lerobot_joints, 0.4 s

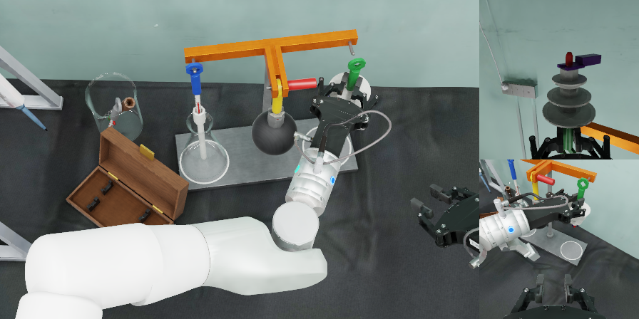R joints 26 84 -25 -117 79 35 13, 466 -214 320, 65 56 -51, 65 -76 0, 27. L joints -89 -1 123 -66 74 32 -46, 664 -113 290, 95 -31 0, 31 95 0, 14. Camera 106 15 1126, 45 3 -89, 7 -100 0
{"right_j1.pos": 26.1, "right_j2.pos": 83.5, "right_j3.pos": -25.0, "right_j4.pos": -117.2, "right_j5.pos": 79.2, "right_j6.pos": 34.8, "right_j7.pos": 13.3, "right_grip.pos": 39, "left_j1.pos": -89.0, "left_j2.pos": -1.3, "left_j3.pos": 123.4, "left_j4.pos": -66.5, "left_j5.pos": 73.5, "left_j6.pos": 32.0, "left_j7.pos": -46.2, "left_grip.pos": 20}

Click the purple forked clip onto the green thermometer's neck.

{"right_j1.pos": 26.1, "right_j2.pos": 83.5, "right_j3.pos": -25.0, "right_j4.pos": -117.2, "right_j5.pos": 79.2, "right_j6.pos": 34.8, "right_j7.pos": 13.3, "right_grip.pos": 40, "left_j1.pos": -87.8, "left_j2.pos": -1.0, "left_j3.pos": 122.8, "left_j4.pos": -62.8, "left_j5.pos": 72.9, "left_j6.pos": 31.1, "left_j7.pos": -41.1, "left_grip.pos": 0}
